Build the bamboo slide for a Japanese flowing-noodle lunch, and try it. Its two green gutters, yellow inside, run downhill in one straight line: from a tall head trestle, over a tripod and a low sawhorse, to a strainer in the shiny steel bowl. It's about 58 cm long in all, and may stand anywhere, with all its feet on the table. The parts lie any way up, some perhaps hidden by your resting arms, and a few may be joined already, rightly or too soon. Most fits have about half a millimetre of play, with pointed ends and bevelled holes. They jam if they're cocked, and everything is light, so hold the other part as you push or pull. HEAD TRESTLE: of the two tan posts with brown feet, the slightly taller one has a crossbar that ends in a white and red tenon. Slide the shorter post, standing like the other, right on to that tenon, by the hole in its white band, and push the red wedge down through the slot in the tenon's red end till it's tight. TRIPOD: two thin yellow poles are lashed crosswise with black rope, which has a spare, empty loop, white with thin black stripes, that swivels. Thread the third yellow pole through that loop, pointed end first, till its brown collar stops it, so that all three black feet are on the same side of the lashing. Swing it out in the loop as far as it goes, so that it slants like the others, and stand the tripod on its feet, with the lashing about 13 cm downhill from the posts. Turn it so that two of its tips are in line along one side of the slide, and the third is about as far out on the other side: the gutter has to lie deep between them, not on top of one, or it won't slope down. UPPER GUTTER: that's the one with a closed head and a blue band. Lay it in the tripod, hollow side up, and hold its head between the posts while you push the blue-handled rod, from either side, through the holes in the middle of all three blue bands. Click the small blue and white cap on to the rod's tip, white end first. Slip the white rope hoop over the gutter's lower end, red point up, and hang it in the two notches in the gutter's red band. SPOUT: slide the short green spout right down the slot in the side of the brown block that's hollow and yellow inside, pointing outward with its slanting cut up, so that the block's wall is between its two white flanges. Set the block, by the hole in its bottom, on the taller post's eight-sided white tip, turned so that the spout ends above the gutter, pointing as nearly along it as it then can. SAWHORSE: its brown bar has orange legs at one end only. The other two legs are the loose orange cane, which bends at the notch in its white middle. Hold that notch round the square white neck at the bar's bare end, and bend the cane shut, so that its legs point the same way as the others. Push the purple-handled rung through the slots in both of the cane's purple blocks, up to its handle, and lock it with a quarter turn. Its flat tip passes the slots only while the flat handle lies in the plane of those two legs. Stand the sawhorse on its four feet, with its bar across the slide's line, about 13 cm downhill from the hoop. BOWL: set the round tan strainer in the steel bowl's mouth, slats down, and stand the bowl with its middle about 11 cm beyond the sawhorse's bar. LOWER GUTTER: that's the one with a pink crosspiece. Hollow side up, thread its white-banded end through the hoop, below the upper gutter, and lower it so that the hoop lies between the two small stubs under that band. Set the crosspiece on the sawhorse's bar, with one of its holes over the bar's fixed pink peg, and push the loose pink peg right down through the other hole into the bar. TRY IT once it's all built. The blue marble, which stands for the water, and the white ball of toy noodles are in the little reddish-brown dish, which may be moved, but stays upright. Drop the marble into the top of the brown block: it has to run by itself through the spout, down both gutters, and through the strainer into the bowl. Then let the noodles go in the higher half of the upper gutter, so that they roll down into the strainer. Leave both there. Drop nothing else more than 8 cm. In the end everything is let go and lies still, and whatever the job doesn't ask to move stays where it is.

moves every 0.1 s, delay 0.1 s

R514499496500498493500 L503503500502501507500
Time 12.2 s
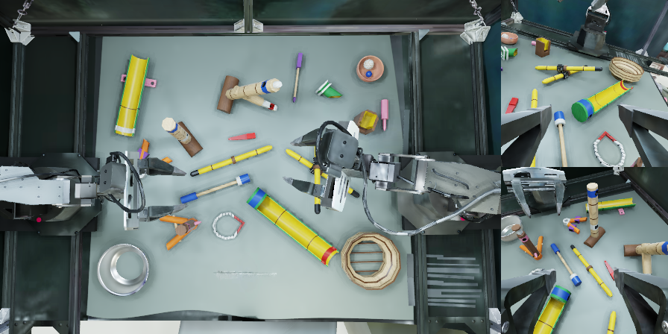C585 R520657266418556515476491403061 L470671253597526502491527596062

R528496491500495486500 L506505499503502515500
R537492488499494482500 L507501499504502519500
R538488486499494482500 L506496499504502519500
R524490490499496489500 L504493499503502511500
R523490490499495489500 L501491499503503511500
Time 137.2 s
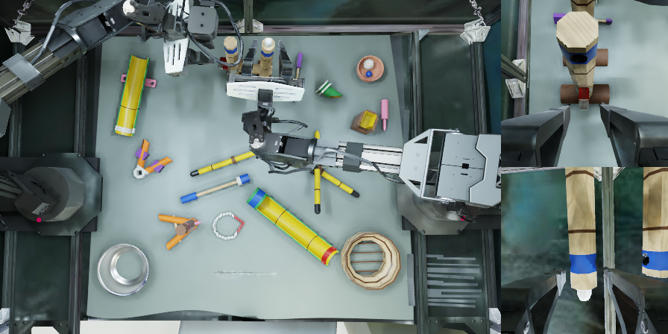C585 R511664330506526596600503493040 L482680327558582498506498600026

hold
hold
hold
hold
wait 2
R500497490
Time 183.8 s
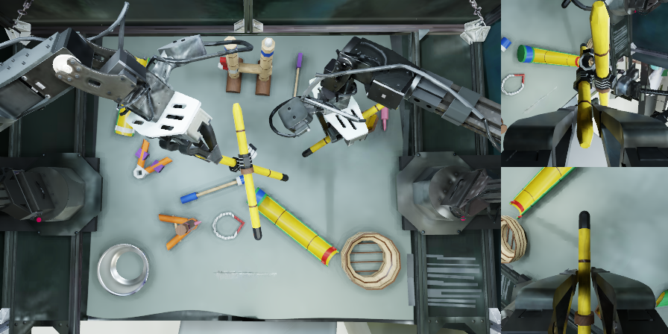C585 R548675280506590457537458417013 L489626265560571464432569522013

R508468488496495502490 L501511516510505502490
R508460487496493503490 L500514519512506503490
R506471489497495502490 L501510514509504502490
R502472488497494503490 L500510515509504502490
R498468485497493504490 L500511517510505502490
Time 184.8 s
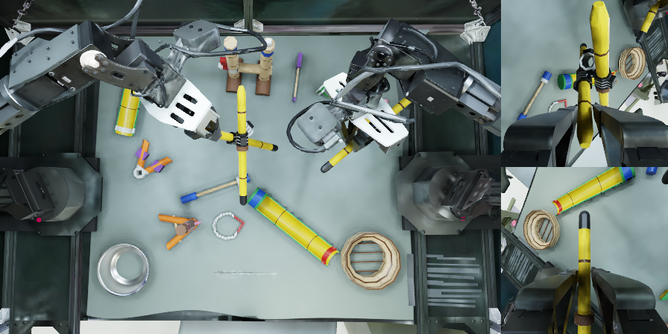C585 R549649271504589455554460426013 L488636276550583477433555550013

R496473483499493505490 L501510514509504502490
R497474483499493506490 L501510513509504502490
R497471480499492506490 L501511516511505502490
R497465476500491508490 L500515518512506503490
R498475481499493506490 L501512512508504502490
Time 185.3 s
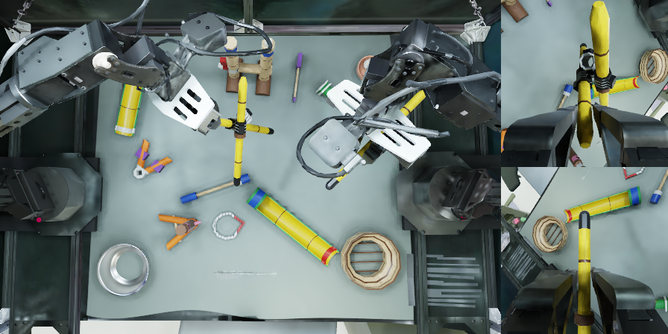C585 R547636264499590456566467432013 L487640283547587487436544563013

R501476479499493506490 L501513512508504503490
R503474477499493507490 L500516514510505504490
R504469471500491508490 L499519515512506504490
R503478478500493505490 L500516510508505503490
R505484475500496506490 L499517513510506504490
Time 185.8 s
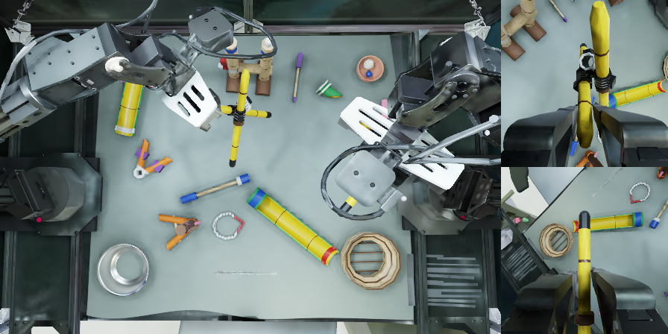C585 R548624255494590457576476439013 L487644289544590496439533572013

R509487469500498507490 L499520517513507505490
R508491472499498506490 L499519515512506504490
R507512477499503503490 L500513508507503503490
R505530483499509501490 L500508502502502502490
R505542489500511499490 L500505500
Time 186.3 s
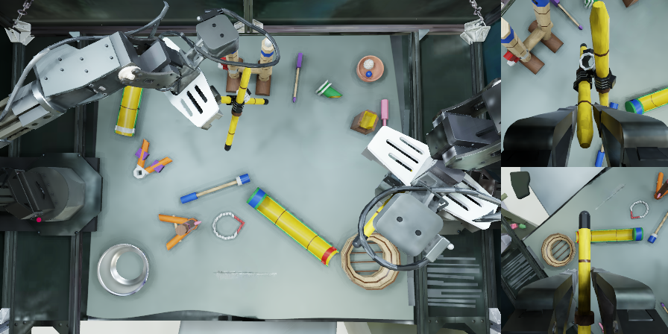C585 R551623245483589458575484436012 L487648293541591505443521580013

R505545494500510497490 L500505500
R504543498500509496490 L500505500
R505537499500508496490 L500505500
R504531499500506497490 L499504500
R504526499500504497490 L499504500
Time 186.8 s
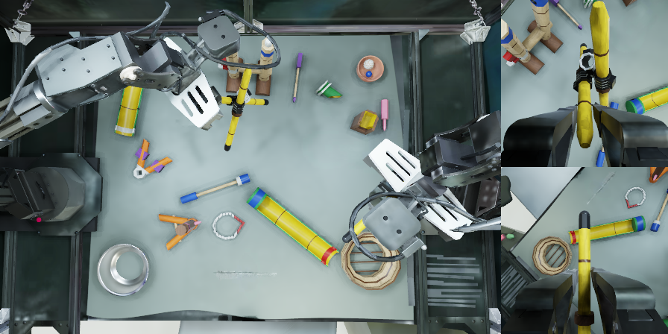C585 R553638244478590463566485426012 L487649293540591504444521580013

R503523498500503497490 L500503500
R503520499500503497490 L500502500
R503517498500502497490 L500502500
R502516499499502497490 L500502500
R502516498499502497490 L500503500
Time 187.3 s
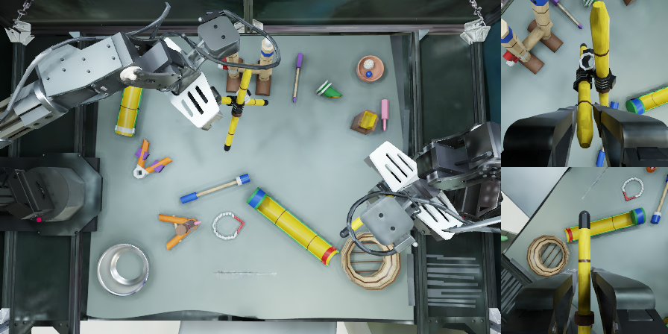C585 R555643245477591465563487423012 L487649293540591504444521580013

R502516498499502497490 L500502500
R502515499499502497490 L500502500
R502512498499501497490 L500502500
R501509498499500497490 L500503500
R501507498499500497490 L500502500
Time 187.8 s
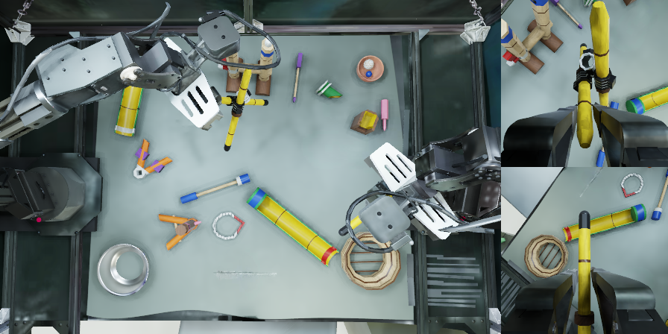C585 R555646245476591466561487422012 L487649293540591504444521580013

R501508498499500497490 L500502500
R500508498499500497490 L500502500
R500507498499500497490 L500502500
R501507498498500497490 L500502500
R500507498498499497490
R501507498498500497490
R501507498499500496490
R501507498499500496490
R500507498498500497490
R500507498498500497490
R500507498498499497490
R500507498499499497490
R499507498499500497490
R500507499499500497490
R500507498498500497490
R495510498496507495490
R491513498493514493490
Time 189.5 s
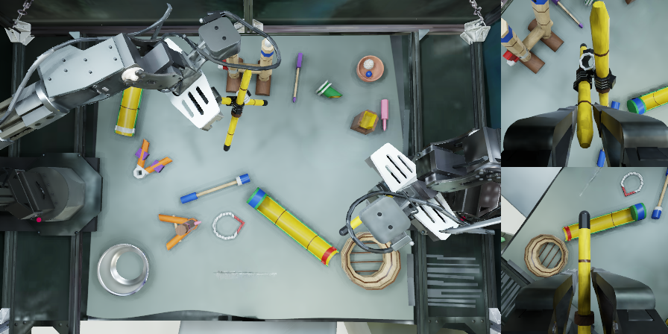C585 R555646244476591466559486420012 L487650293540592504444521580013

R488515498491518492490
R488516499490519491490
R488516500490520491490
R488516500490520491490
R488516499489520491490
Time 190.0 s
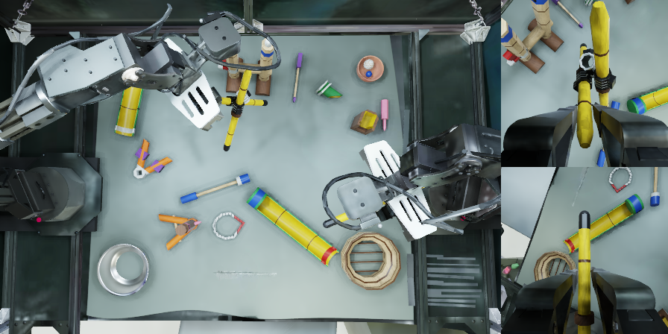C585 R550649244473589463531472409012 L487650293539592504444520580013

R487516500489520491490
R488516500490520491490
R488516501490519490490
R489516501490519491490
R489515502490519491490
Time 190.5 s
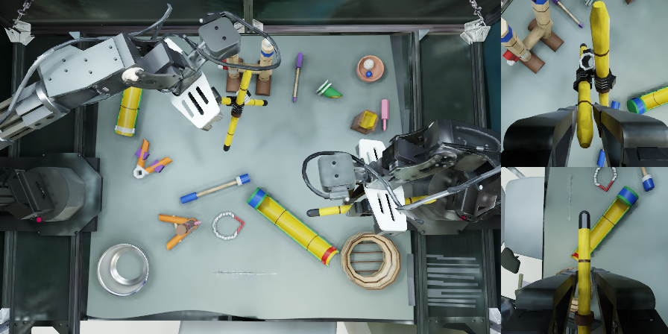C585 R545653244470586459500457410012 L487650293539592504444520580013

R489516502489520491490
R489516501489519490490
R489516502489519490490
R489516502490519491490
R489516503490519491490
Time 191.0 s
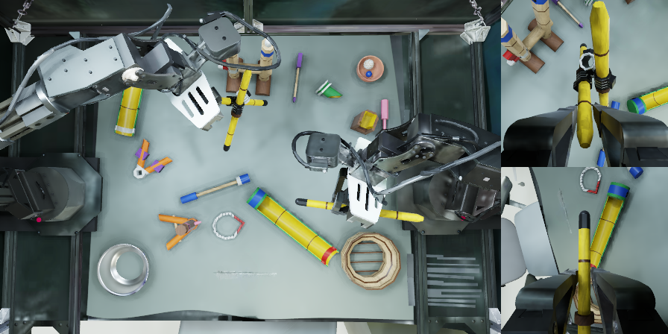C585 R540656244467584457469447421012 L487650293539592504444520580013

R490516503490520490490
R490516504489519490490
R490516504489519491490
R491517505489519491490
R491517505489519490490
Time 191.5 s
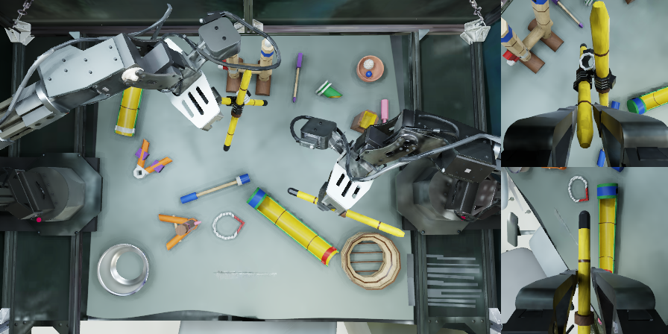C585 R535659246463582455442442442012 L487650293539592504444520580013

R491516505489519490490
R491516505489519490490
R492516505490519490490
R492517506490519490490
R492517506489519491490
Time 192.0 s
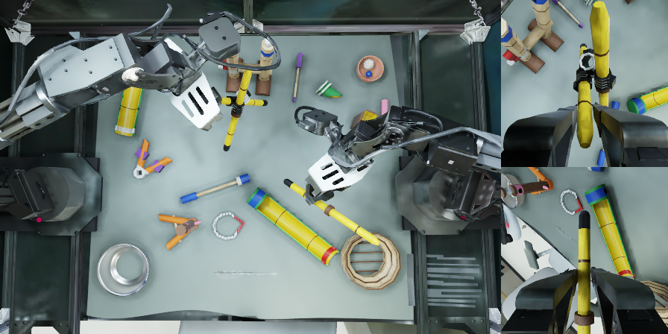C585 R531663247460580455422444471012 L487650293539592504444520580013

R492517507489519491490
R493517507489519491490
R494517507489519490490
R494518507489519490490
R494518508489519490490
